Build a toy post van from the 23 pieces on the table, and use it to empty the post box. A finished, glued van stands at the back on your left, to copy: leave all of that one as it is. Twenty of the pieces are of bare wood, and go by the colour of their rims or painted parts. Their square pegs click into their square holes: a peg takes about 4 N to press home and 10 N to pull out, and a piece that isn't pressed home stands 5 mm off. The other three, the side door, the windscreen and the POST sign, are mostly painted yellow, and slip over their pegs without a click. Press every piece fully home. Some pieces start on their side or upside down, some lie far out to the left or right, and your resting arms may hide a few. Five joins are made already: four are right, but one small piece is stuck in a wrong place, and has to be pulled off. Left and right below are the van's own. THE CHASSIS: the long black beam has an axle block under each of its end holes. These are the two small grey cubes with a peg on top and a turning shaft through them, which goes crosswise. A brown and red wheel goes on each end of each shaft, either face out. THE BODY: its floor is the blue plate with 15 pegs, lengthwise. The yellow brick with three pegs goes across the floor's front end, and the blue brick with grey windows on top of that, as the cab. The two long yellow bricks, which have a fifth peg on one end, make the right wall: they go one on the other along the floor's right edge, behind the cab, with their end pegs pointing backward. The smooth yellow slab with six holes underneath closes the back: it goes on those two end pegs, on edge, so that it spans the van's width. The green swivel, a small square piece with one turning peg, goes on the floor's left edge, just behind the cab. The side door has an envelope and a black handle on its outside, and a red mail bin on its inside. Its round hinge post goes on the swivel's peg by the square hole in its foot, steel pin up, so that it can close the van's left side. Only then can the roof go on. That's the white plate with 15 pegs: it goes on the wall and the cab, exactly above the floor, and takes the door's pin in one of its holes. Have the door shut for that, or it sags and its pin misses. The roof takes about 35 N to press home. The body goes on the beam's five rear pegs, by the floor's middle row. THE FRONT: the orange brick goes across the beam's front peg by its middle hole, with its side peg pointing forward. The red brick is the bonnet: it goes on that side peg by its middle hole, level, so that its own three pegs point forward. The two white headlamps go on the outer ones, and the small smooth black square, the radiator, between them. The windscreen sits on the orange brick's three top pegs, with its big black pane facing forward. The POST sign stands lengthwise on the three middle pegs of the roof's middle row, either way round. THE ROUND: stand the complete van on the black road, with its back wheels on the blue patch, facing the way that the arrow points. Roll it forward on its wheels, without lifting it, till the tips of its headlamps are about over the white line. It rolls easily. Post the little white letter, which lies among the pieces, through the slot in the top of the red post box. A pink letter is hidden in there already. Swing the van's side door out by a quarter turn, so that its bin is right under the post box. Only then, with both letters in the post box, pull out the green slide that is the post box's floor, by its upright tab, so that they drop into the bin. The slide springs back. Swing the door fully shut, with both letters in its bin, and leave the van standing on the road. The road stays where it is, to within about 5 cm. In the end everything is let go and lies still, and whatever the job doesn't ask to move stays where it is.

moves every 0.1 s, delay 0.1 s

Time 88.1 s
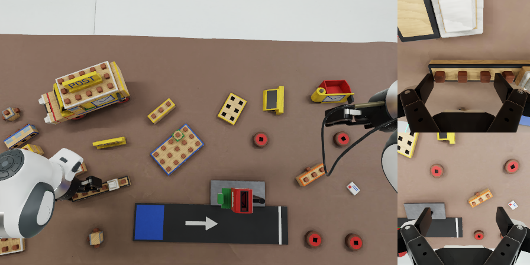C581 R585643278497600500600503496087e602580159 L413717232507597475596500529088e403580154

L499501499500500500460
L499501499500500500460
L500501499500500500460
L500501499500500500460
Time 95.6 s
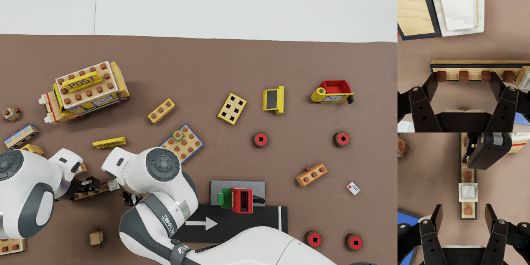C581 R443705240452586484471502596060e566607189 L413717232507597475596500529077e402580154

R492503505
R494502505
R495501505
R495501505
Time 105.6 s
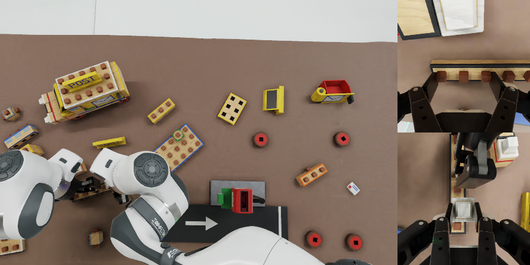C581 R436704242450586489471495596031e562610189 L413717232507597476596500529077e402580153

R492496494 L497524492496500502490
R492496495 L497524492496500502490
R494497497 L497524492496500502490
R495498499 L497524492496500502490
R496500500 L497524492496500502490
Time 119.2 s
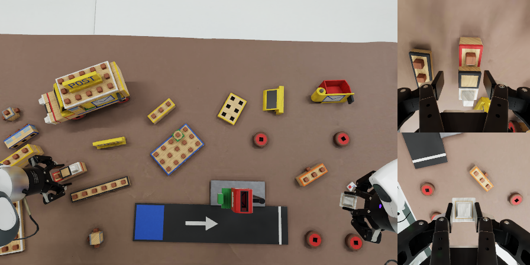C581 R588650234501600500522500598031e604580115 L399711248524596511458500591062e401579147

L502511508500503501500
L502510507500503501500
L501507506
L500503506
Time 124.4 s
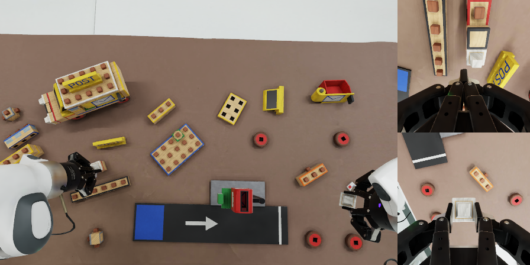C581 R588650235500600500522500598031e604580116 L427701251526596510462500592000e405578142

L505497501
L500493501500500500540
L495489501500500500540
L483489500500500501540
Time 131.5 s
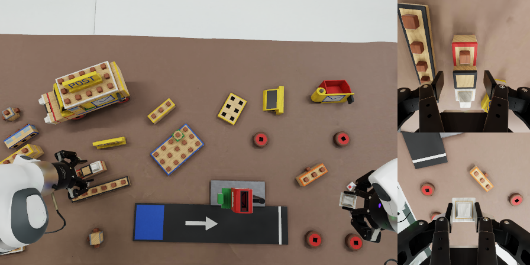C581 R588650235500600500522500598031e604580116 L416712251524597510463499593061e403579150

L500499499499500500460
L500499499499500500460
L500500498499500500469
L500499499499500500469
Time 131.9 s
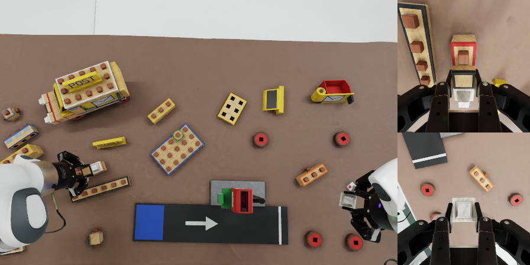C581 R588650235500600500522500598031e604580116 L416712251524597510463499593032e403579150

L499499499500500500469
hold
hold
hold
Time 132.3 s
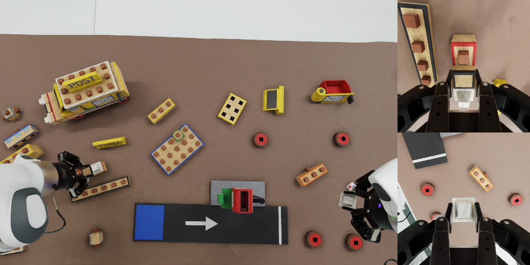C581 R588650235500600500522500598031e604580116 L416712251524597510463500593032e403579150

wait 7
L500489499
L500479499
L515470501
L528464503
L541471505
L549482506498499501490
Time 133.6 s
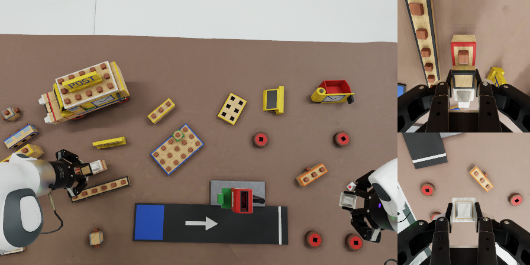C581 R588650235500600500522500598031e604580116 L420704252525596511463499593032e404578145

L552492506
L538499504
L537505506
L539509509498498501490
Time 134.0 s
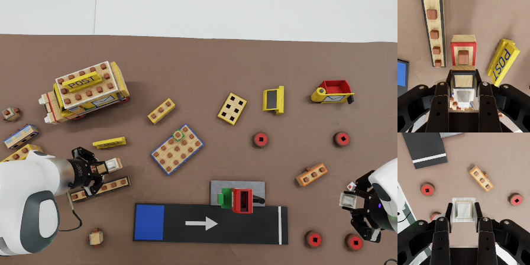C581 R588650235500600500522500598031e604580116 L433699253525596511463499593032e406578144

L542512511498498501490
L540519513
L534524514
L527526513
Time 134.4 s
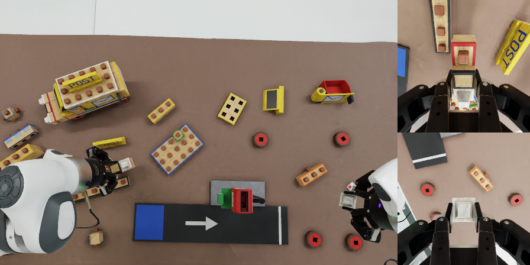C581 R588650235500600500522500598031e604580116 L443699254524596510463500593032e407579146

L519527511
L513526510
L510523508
L509519508
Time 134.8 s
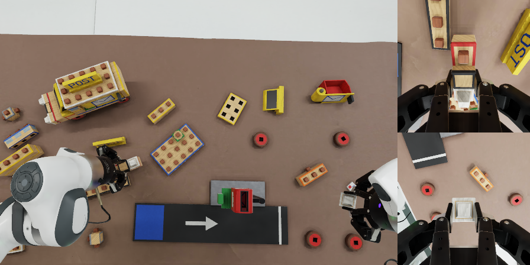C581 R588650235500600500522500598031e604580116 L447705255524596510463500593032e407579151

L509517507
L509517506
L509516506
L508517506
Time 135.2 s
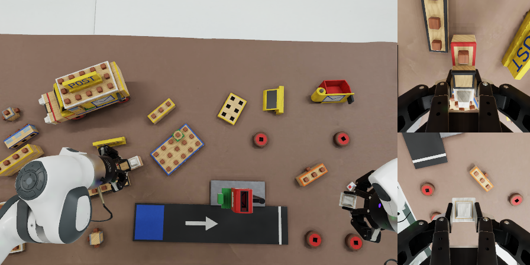C581 R588650235500600500522500598031e604580116 L447708255524597510462500593032e408580154

L508517505
L508515505
L508513505
L508511505
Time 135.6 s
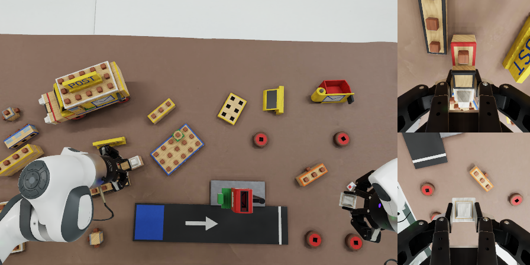C581 R588650235500600500522500598031e604580116 L447709255524597510462500592032e408580156

L508510505
L508509504
L506507504
L503504503
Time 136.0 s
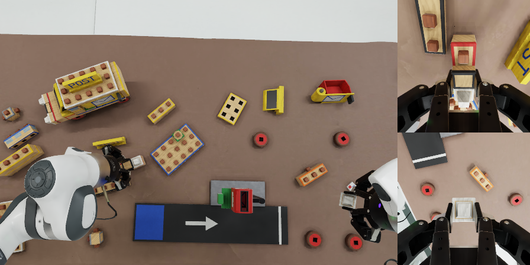C581 R588650235500600500522500598031e604580116 L449711256524597510462500593032e408581157

hold
hold
L498499499
L498499499
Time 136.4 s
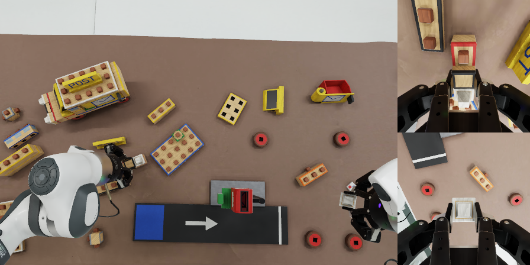C581 R588650235500600500522500598031e604580116 L449712257524597510462500592032e408581159

L498499499
L498499499
L498499499
L498499499
L498499499
L498499499
L498499499
L498499499
L499499499
L499499499
L499499499
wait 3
L499499498500500500526
L499499498500500500526
L499499498500500500526
L499499498500500500518
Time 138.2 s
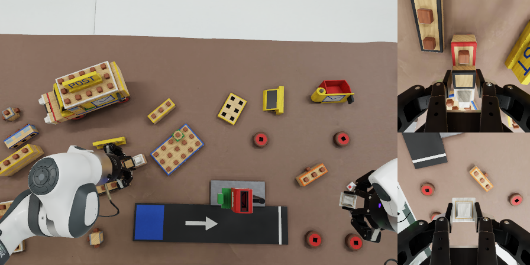C581 R588650235500600500522500598031e604580116 L449712257524597510462500592045e408581159

L500499498500500500506
hold
hold
hold
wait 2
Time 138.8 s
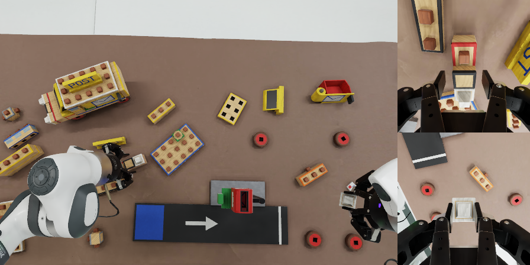C581 R588650235500600500522500598031e604580116 L449712257524597510461500592057e408581159

hold
hold
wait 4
R490500502 L498490499
R480500503 L496480498
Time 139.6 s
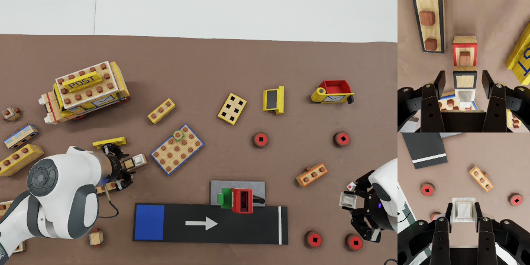C581 R588650235500600500522500598031e604580116 L449712256524597510462500592057e408581158

R465500504500499501490 L490468495
R455500506 L484459494500501500500
R453501508498499503490 L482458494
R450501510497498504490 L477459492500502502500
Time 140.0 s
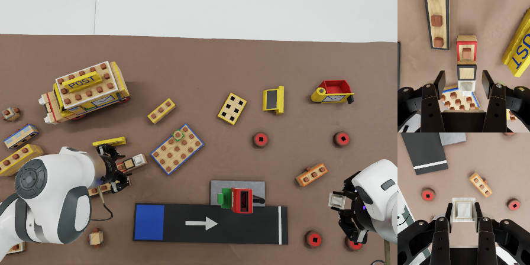C581 R579650234501600502520498598031e604580116 L446702255524597509462501592057e407579150

R449501513496497505490 L473462490501504504500
R446500515496497505490 L469463489500506505500
R457500514496498504490 L475473491501505504500
R456500514496498505490 L473474491501506504500
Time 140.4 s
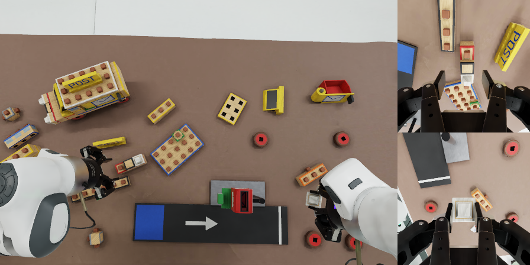C581 R567650235499600501517499599031e604579120 L440692252521597507463501593057e407578140

R453500513496497506490 L471474491500507505500
R447500513496496506490 L467471489500508506500
R457500511496497505490 L473476493500507505500
R455500512496497505490 L473472494500508505500
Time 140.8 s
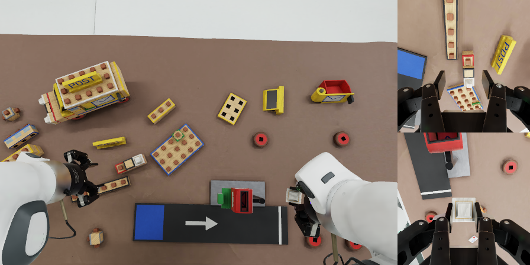C581 R554650237496600500513501599031e602578126 L431683247517598505467500594057e406578132

R452500512496496506490 L472471494500509506500
R446500513495496507490 L468467493500509506500
R455500511495497506490 L474473497500507505500
R454500512495496506490 L473472496500508505500
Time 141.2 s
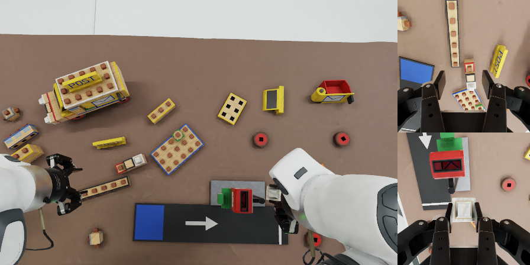C581 R544650239493600499508502600031e601577131 L425676244512599503472500596057e406579126

R451500513496496507490 L472471495500508505500
R446500513496495507490 L468468493499509505500
R455501511496496506490 L474474496500508504500
R454501511495496506490 L473472496500508504500
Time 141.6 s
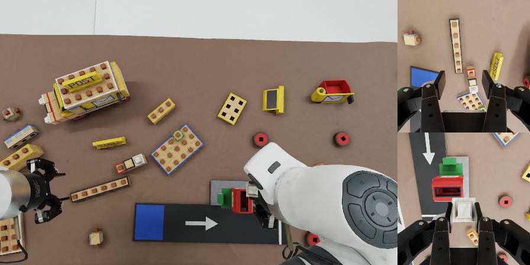C581 R533650240489599497503503600031e599577137 L417668241507600501477500597057e406580121

R451501511495495507490 L472471495500508505500
R445500512495495508490 L468467493499508505500
R454500511496496507490 L474473496499507504500
R453501511496495507490 L475473497500506503500
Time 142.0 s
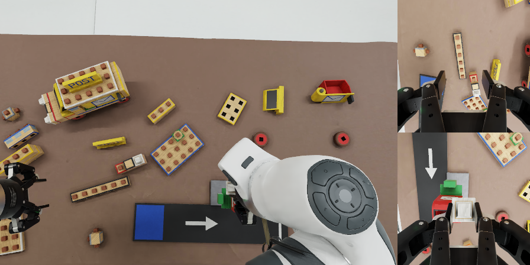C581 R521650242485599496498504600031e596577144 L410660237503600500481501598057e406581118

R451501511495495508490 L474474497500506502500
R445500511495494508490 L472472496500506502500
R455501510496495507490 L477477498500505502500
R453503511496494507490 L484485501501504501500
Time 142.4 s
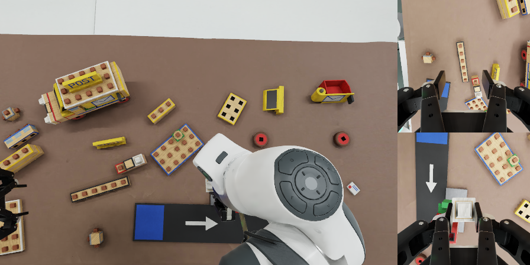C581 R508650243480598494492505600031e593579151 L402652234501600499484502599057e406581115

R451505512496494508490 L491492504501504501500
R445505512496493509490 L495497505500504501500
R455505510496494507490 L495498505500504501500
R454508511495494508490 L495498506500504501500
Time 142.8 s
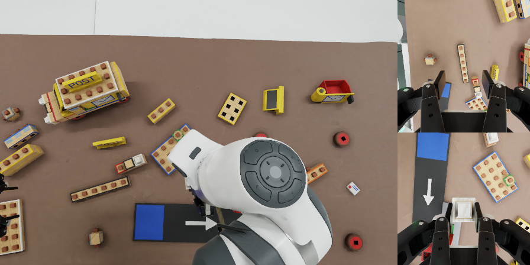C581 R496651245476597492487504599031e590581157 L401650233501600499484501599057e406582114

R453511511496493508490 L495498506500504501500
R448514512496492509490 L496498506
R457512510496494508490 L497499506
R457516510496494508490 L499500505
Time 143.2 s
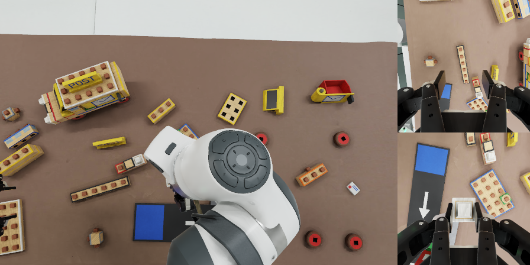C581 R486654246472596491482504598031e586583163 L400650234500600499487501599057e406582114

R456519511496493508490 L500502504
R452522511497492509490 L500502504
R460518509496494507490 L500502503
R461523510496494507490 L500502503
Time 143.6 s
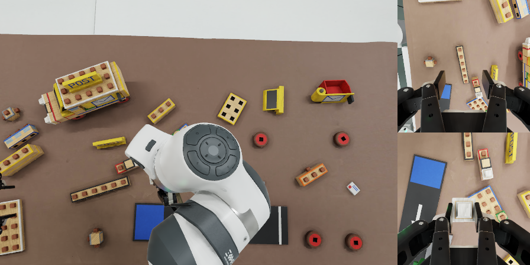C581 R475660247467594489476504597031e582587171 L400650235500600499487501599057e406581115

R461526511497494508490 L501501501
R459530511498493509490
R466525509497494507490
R467528509497495507490
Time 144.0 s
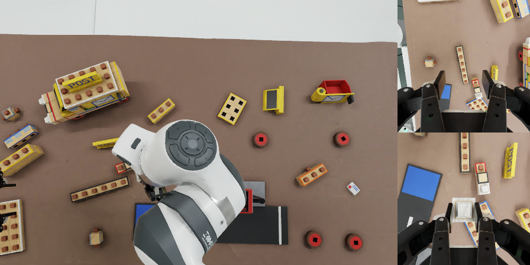C581 R466668249464592487472502596031e578592176 L400650235500600499487501599057e406581116

R466529510497495507490
R463534510498494508490
R469528509497495507490
R468531509497495506490
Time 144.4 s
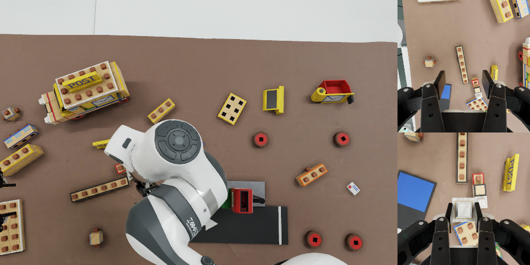C581 R459675249461591486468501595031e574596181 L400650235500600499487501599057e406581116

R468532510497496506490
R465536511498495507490
R471530511498496506490
R471533511498496505490
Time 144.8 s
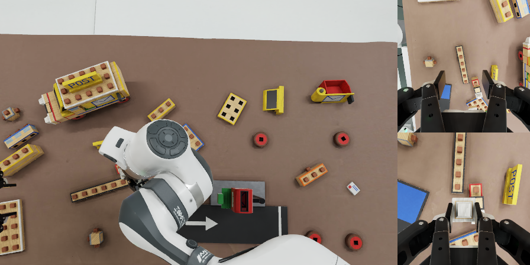C581 R452684250458589484465500594031e570602185 L400650235500600499488501599057e406581116

R473533512498497505490
R474532512499497505490
R478528511499498504490
R482526510499498503490
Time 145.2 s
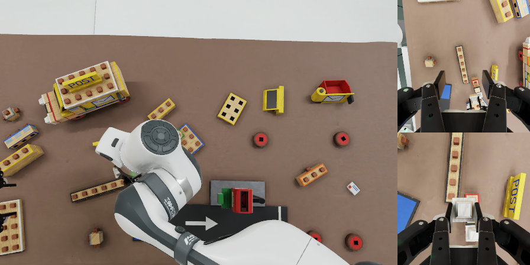C581 R445694250455588482462500593031e566609190 L400650235500600499488501599057e406581116

R486523510
R489520511
R490519511
R492516511
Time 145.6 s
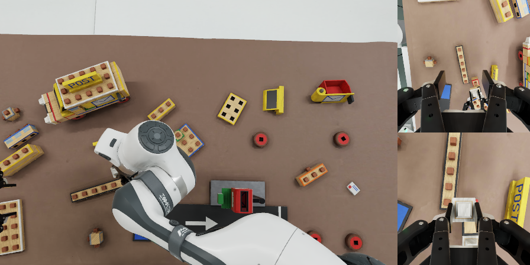C581 R442699251455587481462500592031e563612191 L400650235500600499488501599057e406581116

R493515510
R495515510
R496516509
R496517509
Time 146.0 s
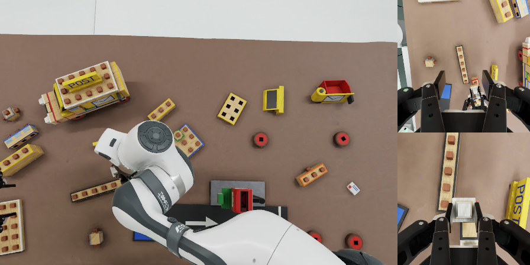C581 R441701251455587481462500592031e563614192 L400649235500600499488501599057e406581116

R496515509
R497512509
R497509509
R497507509
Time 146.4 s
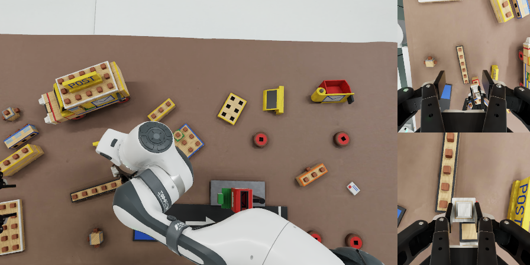C581 R441703251454587481462500592031e562615193 L400650235500600499488501599057e406581116

R497507509
R497507509
R497507507
R498506505
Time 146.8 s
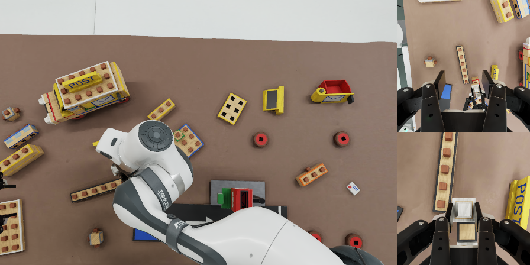C581 R441704252454587481461499592031e562616193 L400650235500600499487501599057e406581115

R499503503
hold
R500497498
R501497497
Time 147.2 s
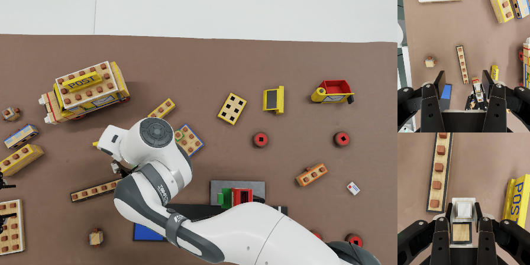C581 R440706254453587481461499592031e561618194 L400650235500600499487501599057e406581115

R502498497
R503499498
R503499498
R503499499
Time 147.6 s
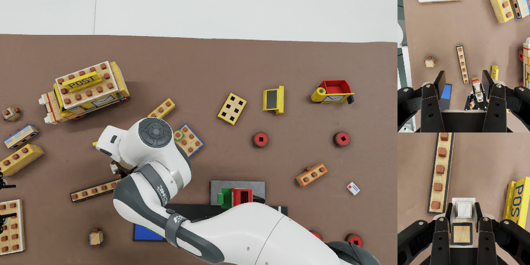C581 R440705253454586481461499592031e561619194 L400650235500600499487501599057e406581115

R503499499
R503499499
R503499499
R502499499
R502499499
R502499499
R502499499
R502500499
R502501498
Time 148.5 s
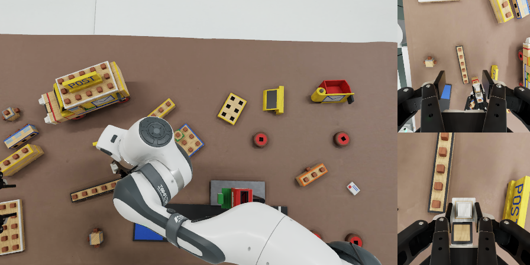C581 R440705253454586481461500592031e561618194 L400650235500600499487501599057e406581115

R501501499
hold
hold
hold
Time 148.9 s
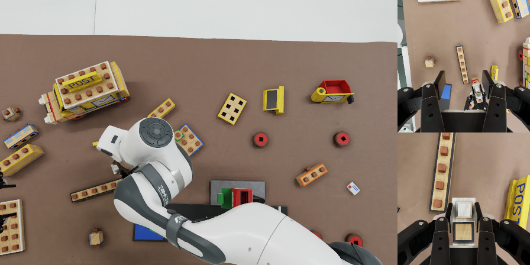C581 R441705253454587480461500592031e562618194 L400650235500600499487501599057e406581115

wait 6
R500502500501501499490
R501503500502501498490
R501504500502501498490
R500503500
R499502500
R498502500
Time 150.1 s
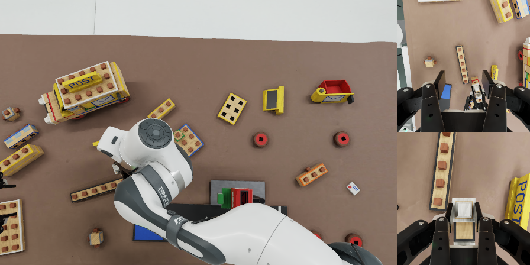C581 R441706253455587481461500592031e562618194 L400650235500600499487501599057e406581115

R498502501
R498502500
R499502500
R500502501
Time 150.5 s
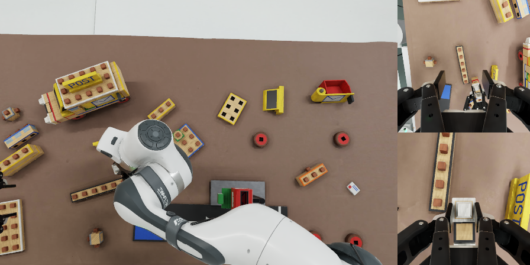C581 R441706253455588482461499592031e561618194 L400650235500600499487501599057e406581115

R500502501
R501502501
hold
hold
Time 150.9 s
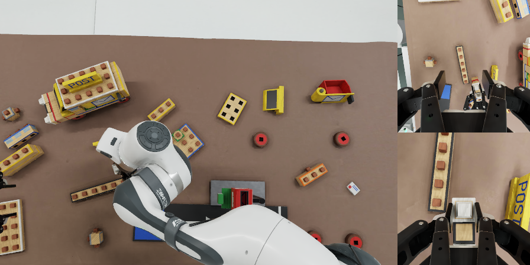C581 R441707253456588483461499592031e561618194 L400650235500600499487501599057e406581115

R500501500
hold
R499502500
hold
R499502500
R499502500
R499503500
R499503500
R500503500
R500503501
R499503501
R499502501
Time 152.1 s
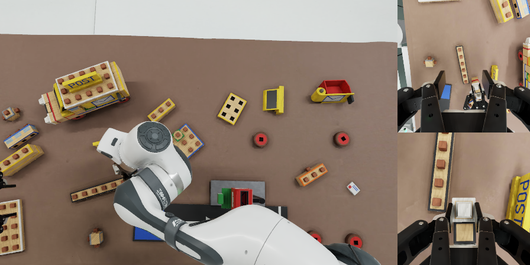C581 R441708253456588483462499592031e561618194 L400650235500600499487501599057e406581115

R499503501
R499503501
R499504501
R499504501
R499504501
R499504501
R499504500
R499504500
R499504500
R499503500
hold
R498498501
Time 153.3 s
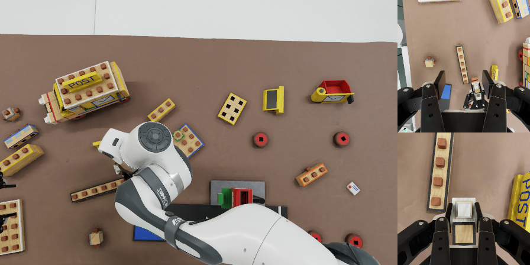C581 R441709253456588482462499592031e561618194 L400650235500600499487501599057e406581115

R498498501
R498498501
R498498501
R498498501
R498499501
R498499500
R499499500
hold
R499501500
R499503499
R500505499
R500507499
R500508499
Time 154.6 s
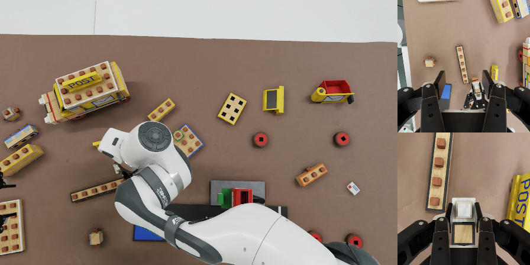C581 R441709253456588483461499592031e561619194 L400650235500600499487501599057e406581115

R501510498499500499490
R501511498
R501513498
R502514498
R502515498
R502515498
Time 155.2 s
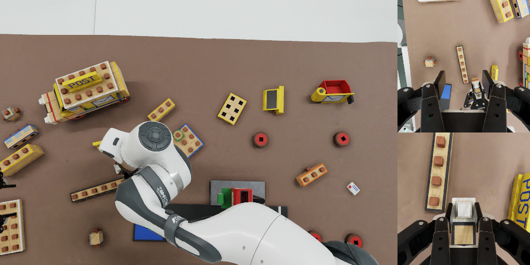C581 R441710253456588482461499592031e561619194 L400650235500600499487501599057e406581115

R502517498
R503519497
R503521497
R503523497
R503525497
R504526497499500498490
R504528497
R504528497
R504528497
R504528497
R504528497
R504528497
R504528497
R504528497
R504528497
R503524497
R503521498
R502517498499500499490
R501513498
R501509499
R500506499500500500490
R500506499500500500526
R500506499500500500526
R500506499500500500526
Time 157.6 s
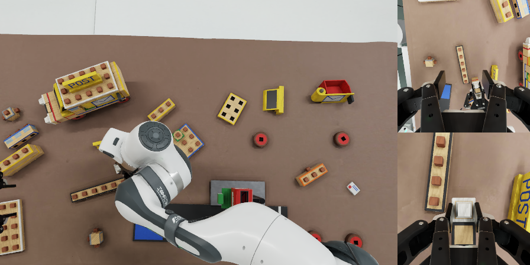C581 R441710253456588482461499592034e560619194 L400650235500600499487501599057e406581115

R500505499500500500519
R500502499500500500507
hold
R501497500
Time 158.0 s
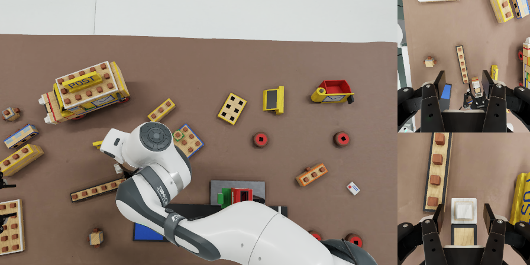C581 R441712253456588482461499592057e560620195 L400650235500600499487501599057e406581115

R501497500
R502497501
R502498500
R502498500
R502499500
R502499500
R502499499
R502499499
R502499499
R502499499
R502499499
R502500499
R502500499
R502501498
